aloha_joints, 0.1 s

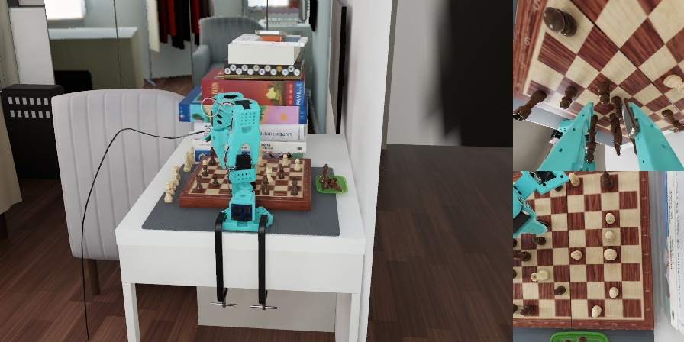R joints -24 -18 26 81 -70, 153 55 69, 4 1 -100, 65 -76 2, 21. Camera -1045 -149 492, 93 11 -34, 12 -99 -1
[-0.418, -0.313, 0.460, 1.410, -1.224, 0.19]

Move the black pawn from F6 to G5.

[-0.422, -0.281, 0.530, 1.327, -1.223, 0.20]
